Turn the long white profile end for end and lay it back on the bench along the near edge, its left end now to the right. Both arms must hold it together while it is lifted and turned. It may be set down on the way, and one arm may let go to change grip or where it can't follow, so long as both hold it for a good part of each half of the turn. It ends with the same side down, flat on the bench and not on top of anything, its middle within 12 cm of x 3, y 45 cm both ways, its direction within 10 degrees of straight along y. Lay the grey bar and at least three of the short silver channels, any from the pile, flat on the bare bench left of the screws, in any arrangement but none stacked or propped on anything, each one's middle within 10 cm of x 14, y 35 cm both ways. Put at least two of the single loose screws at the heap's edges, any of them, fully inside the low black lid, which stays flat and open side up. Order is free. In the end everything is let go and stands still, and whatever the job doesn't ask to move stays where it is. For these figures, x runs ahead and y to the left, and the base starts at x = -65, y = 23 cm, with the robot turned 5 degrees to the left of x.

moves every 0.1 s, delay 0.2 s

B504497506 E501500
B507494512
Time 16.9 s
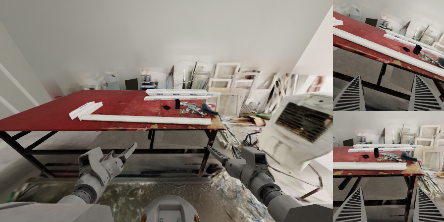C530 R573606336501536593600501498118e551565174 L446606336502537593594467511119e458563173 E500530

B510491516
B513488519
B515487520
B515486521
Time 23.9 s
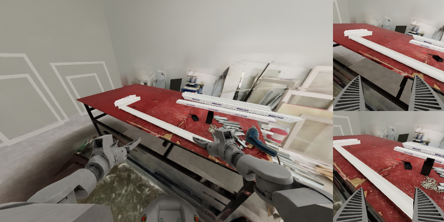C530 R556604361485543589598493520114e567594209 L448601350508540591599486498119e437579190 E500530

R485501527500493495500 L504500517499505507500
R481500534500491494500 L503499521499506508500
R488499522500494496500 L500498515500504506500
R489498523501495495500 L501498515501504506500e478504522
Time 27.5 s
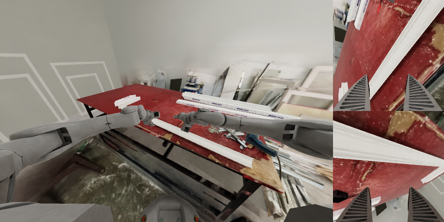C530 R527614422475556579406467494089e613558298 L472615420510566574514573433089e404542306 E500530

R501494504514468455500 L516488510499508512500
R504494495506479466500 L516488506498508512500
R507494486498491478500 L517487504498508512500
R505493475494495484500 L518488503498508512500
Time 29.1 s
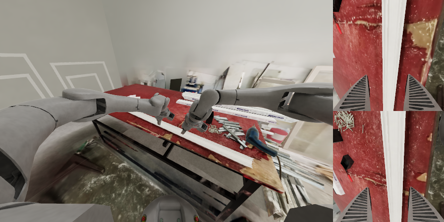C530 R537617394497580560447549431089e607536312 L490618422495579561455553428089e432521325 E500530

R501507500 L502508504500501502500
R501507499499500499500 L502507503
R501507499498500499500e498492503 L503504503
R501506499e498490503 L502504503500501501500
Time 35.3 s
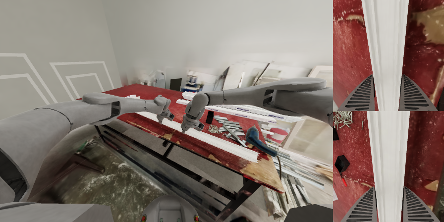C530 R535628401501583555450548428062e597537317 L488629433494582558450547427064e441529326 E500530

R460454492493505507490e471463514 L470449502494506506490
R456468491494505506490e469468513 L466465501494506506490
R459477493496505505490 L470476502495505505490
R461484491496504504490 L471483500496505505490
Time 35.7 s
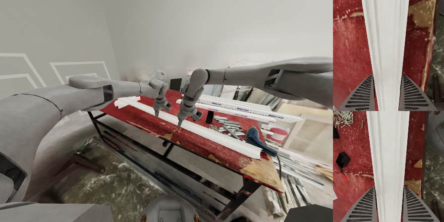C530 R525611398496588547442536427062e592525320 L480611432491586550443537427064e437516325 E500530

R472489494497502503490 L480488500497503503490
R472492494497503504490 L480490500497503503490e501483496
R466493490496504505490e478485503 L477492498496505505490e502482496
R460491491496505505490e474484503 L472486501497506506490
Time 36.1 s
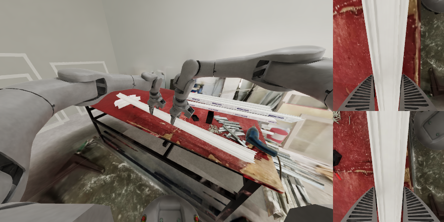C530 R514606394494591541436528429062e583519323 L471607431489589545437528428064e434511324 E500530

R473491496499503503490 L482487502499504503490
R472494493498504504490 L481492500498504503490
R466497489497505505490 L478495498496505505490e504490498
R460496489496506506490 L473494498496506506490e507489498
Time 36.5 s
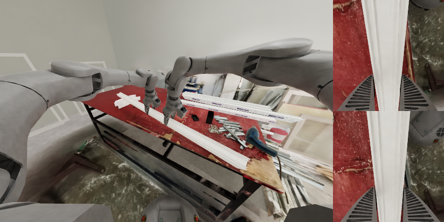C530 R502605390492593536430521431062e575516324 L462606431486590541431521431063e434506323 E500530

R473497494498504503490 L483492501498504503490
R474498494498505503490 L485491501498504503490
R468499489497506505490 L481495498497506505490
R461499487496507506490 L476495496496507506490
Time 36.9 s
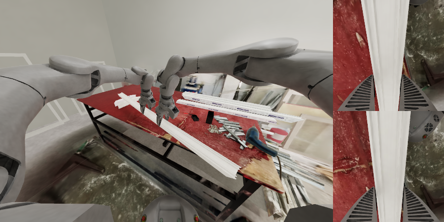C530 R491604387489594532425513436062e568516325 L453606429483591537425513435063e435504323 E500530

R473499492497504504490 L484495498497505504490
R473499492498505504490 L485495498498505504490e509494499
R467499488497507506490 L483497497497507505490e510494499
R462498487496508507490 L479493497496508506490
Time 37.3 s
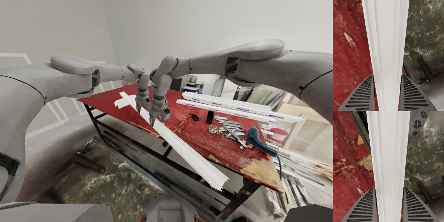C530 R480605383485595529419505441062e562517326 L445606428480592534420505441063e436504323 E500530

R474499493498506504490 L488493500498506504490
R474500490498507505490 L489497498498507504490
R468499486497509506490 L487498496497509506490
R462499485497510507504 L484497494497510507490
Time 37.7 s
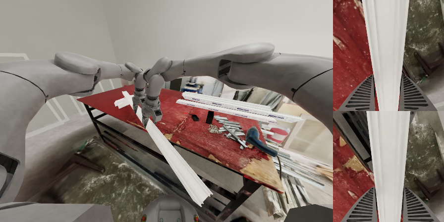C530 R468605378481595526414497449062e557518326 L439605427477592532414497449063e439503323 E500530

R475499491498506504500 L490497497499506504490
R476499489499509505490 L496497496498509504490e503492497
R470499485498513507490 L498498495498514506490e504490497
R474499487498511506504 L499495496498512506490
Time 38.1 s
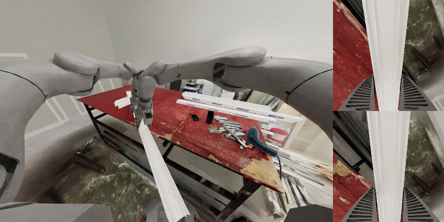C530 R458605374478594525409489460062e553520325 L434606425474592531410489459062e439503323 E500530

R480502488499513505500 L509496496499513505490
R481505487499517506490 L516501495499517505490
R484503480499519506490 L524500487499519505490
R487499476500519505504e494490498 L528497481499519505490
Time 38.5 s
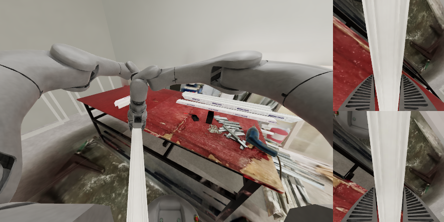C530 R449606369475593527404481478062e552522325 L435607424473590534405480477062e439499322 E500530

R494496476501517503500e493483497 L531494478500517503490
R500493479502514502490 L530492479501514501490e478484487
R502493480501512501490 L528492478501512501490e479488488
R501495487501508501504 L516495486501507501490
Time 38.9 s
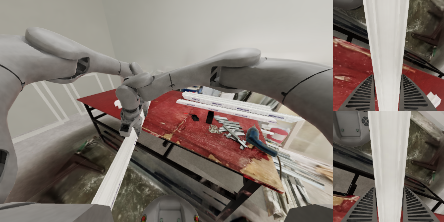C530 R446607359477592532403475502061e550520325 L446607416477589539403475502062e434493318 E500530

R503493488501507501500e494479495 L517494487501506500490
R507491486501508501500e494474495 L523491484501508500490
R510489485502510500500 L529489481501510500490
R505492491502506500500 L518491489502506500490
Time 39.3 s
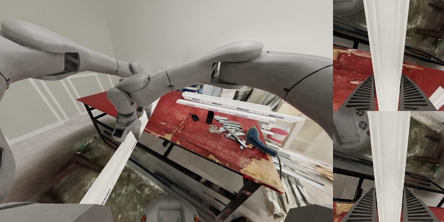C530 R447606352481592534404475515061e548517324 L455607408482590541404474514062e429490315 E500530

R507493490501506500500 L519492488501506500490
R509492487501508500500e494482494 L524491484501507501490
R512491485501510500500e492479493 L530490480501509500490
R508492491502506500500 L520491488501506500490e496497496
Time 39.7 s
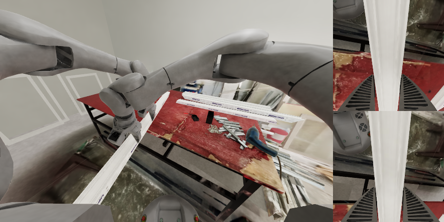C530 R451604347484592536406475525061e546512323 L465605402487589543406475524062e427487313 E500530

R508492492502506500500 L519491489501506500490
R509492488501508500500 L523493484501508500490
R512491485500509499500 L529492480501510500490
R508493492500506499500e493485493 L519492488501506500490
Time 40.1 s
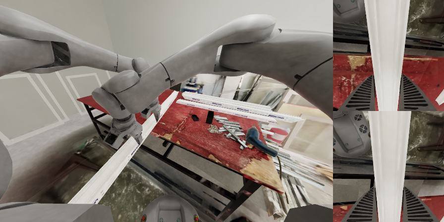C530 R455602342489592538410475534061e544507321 L475603395492589544409475534061e427485312 E500530

R508494493500506499500e493484492 L517492490501505499490
R508493494501506499500 L518491490501505499490
R509493494501506499500 L519491490501506499490
R507494495501505499500 L515493493500505500490
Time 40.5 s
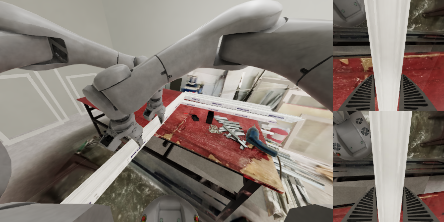C530 R459600338494592538413476543061e541503319 L483601389497590544413476543061e427484311 E500530

R505495496500504500500 L511494494500504500490
R504496496e497488494 L508494495e498501499
R505497496500502499500e497486493 L508494496501502499490e497501499
R504496497 L506496498
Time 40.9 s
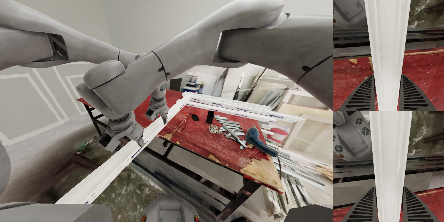C530 R461598336497592538416477549061e539501318 L489599385500590544416477548061e428482310 E500530

R502497498501502499500 L504497499501502500490
R502497499 L504496500
R503497498 L505495499
R503497498500502500500 L504495499501501500490
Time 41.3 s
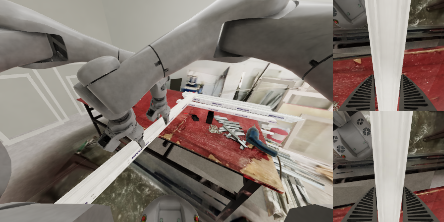C530 R462598335498592538417478550061e538498316 L492599383502590544416478550061e427483310 E500530

R503497497e498490494 L505495499
R502498498e498490494 L503495500
R501498500 L501495502
L500496503
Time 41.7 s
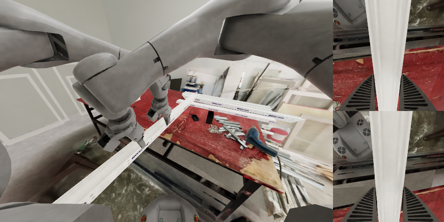C530 R463598334499592538418478552061e538497316 L493599382503590543417478552061e428482310 E500530

L500496503
L500496503
L500496503
L500496503
L499496503
L499496503
L500496503
L500496503
L500496503
L499496503
R500499500500500500531 L499496502
R500499499500500500531 L500497502
R499500498500500500520 L500497503
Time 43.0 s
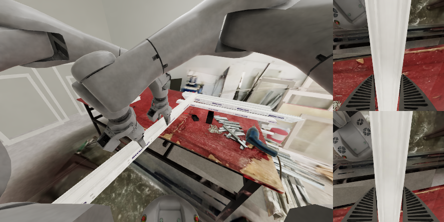C530 R463597335499592538418478552066e538496315 L494598382503590543417478552061e428482310 E500530

R499500498 L499496504
L499496504
L499496504
R500500498 L499496504
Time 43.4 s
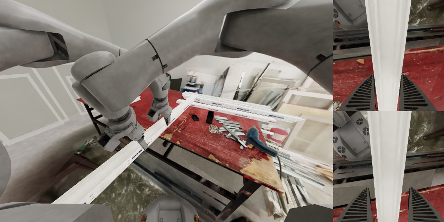C530 R463597335499592539418477552089e538495315 L494599382503590543417478552061e428482310 E500530

R501483491 L499496504
R502466484 L499497503
R517474488500494499500 L500497502
R532490495501489498500 L500498502
R533498498501489498500e540483501 L501498502
R532503501501489499500 L501498501
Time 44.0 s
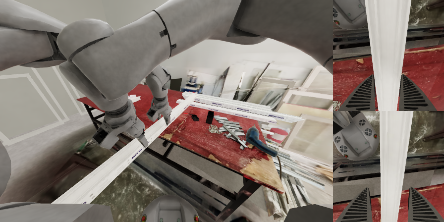C530 R467589331498592539415478548089e543489314 L493598382503590544417478552061e428482310 E500530

R534508502501488498500 L501498501
R536510502501488498500 L501498501
R522505500501493499500 L501498501
R522505500501492499500
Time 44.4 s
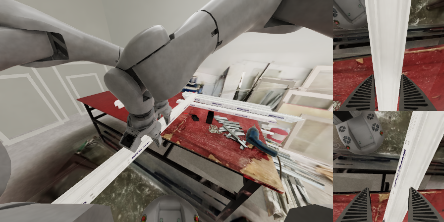C530 R481592332495592540408480534089e558485315 L493598382503590544417478551061e428482310 E500530

R528509502502489499500
R535511501501488499500
R521505500501492499500
R521504501500493499500
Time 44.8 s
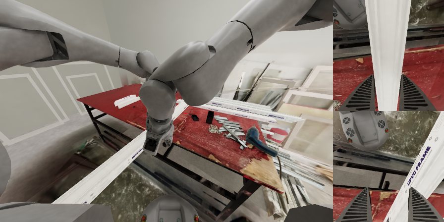C530 R491595334491591541404481521089e572484313 L494598382503590544417478551061e428482310 E500530

R528507505501491499500e542505489
R534508505501490499500e551507483
R521504501500495500500
R519502505499496500500
